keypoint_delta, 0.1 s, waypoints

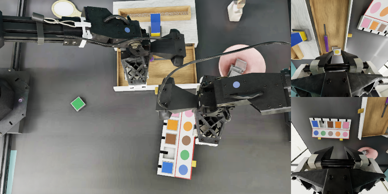R 120 677 111, -2 100 -4, 12 4 99, 41. L -52 729 258, -3 100 0, 8 0 -100, 32. Camera 804, -3 97 24, 100 4 0

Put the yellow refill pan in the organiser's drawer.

R503500504498500495500501504 L516522511505501513510501492
